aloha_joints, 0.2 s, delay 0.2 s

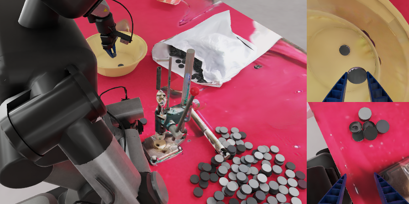R joints -24 -30 66 -122 161 -76 103, 192 40 65, 16 39 -91, 92 -40 -1, 50. L joints -21 90 -43 -86 -91 -50 -53, 314 529 127, 16 5 -99, -64 -75 -14, 33. Camera 5 -554 863, 32 63 -70, 89 -45 0
[-0.364, 1.571, -0.753, -1.507, -1.584, -0.869, -0.921, 0.33, -0.424, -0.519, 1.146, -2.122, 2.814, -1.320, 1.794, 0.49]

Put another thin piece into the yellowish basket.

[-0.400, 1.352, -0.780, -1.173, -1.592, -0.836, -0.712, 0.22, -0.499, -0.241, 1.164, -1.804, 2.951, -1.224, 1.847, 0.51]
